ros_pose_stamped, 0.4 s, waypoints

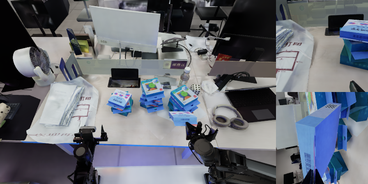R 208 -168 230, 94 16 -29, -30 2 -95, 2. L 244 313 142, 99 5 -15, 4 -100 -7, 88. Camera -99 62 858, 63 1 -77, -1 -100 -2
right_pose: {position: {x: 0.2077, y: -0.1681, z: 0.2298}, orientation: {x: -0.595, y: 0.541, z: -0.366, w: 0.468}}
right_gripper: {position: 0.0018}
left_pose: {position: {x: 0.2444, y: 0.3127, z: 0.1423}, orientation: {x: -0.759, y: 0.010, z: -0.649, w: 0.040}}
left_gripper: {position: 0.0878}

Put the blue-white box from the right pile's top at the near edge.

right_pose: {position: {x: 0.1954, y: -0.1564, z: 0.1798}, orientation: {x: -0.589, y: 0.548, z: -0.374, w: 0.461}}
right_gripper: {position: 0.0000}
left_pose: {position: {x: 0.2444, y: 0.3127, z: 0.1424}, orientation: {x: -0.759, y: 0.010, z: -0.649, w: 0.040}}
